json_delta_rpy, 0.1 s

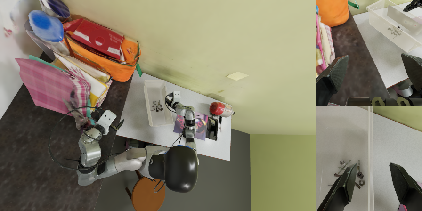R 389 -29 123, 58 21 -79, 37 -93 3, 49. L 160 280 245, 73 -32 -60, -37 -93 4, 82. Camera 84 237 864, 29 -24 -93, 22 -92 31

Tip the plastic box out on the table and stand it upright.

{"right": {"position": {"x": 2.5, "y": 1.5, "z": -5.9}, "rotation": {"roll": 0.0, "pitch": 0.3, "yaw": 0.3}, "grip": 0.52}}
